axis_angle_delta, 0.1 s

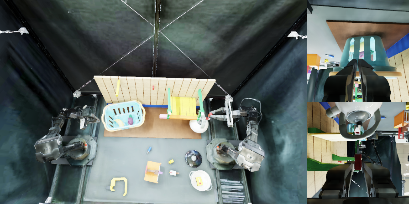R 185 -348 264, 3 94 -34, -100 3 0, 13. L 177 362 112, 4 -76 -65, 100 5 -1, 0. Camera -216 12 1228, 44 -1 -90, 2 -100 2

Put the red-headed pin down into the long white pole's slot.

right position: 0.1 0.0 -0.4; rotation: -0.51 0.81 -0.29 0.4; gripper: 0.0
left position: 0.0 0.0 0.0; rotation: 0.13 -0.19 0.97 0.1
